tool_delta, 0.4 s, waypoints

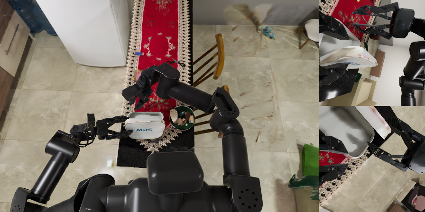R -112 999 411, -35 92 -19, -68 -10 73, 26. L -127 993 300, 94 26 24, 28 -14 -95, 61. Camera 1104, 2 93 38, 100 -2 0

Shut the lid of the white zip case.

R452480457496501512501 L493484504500500478499
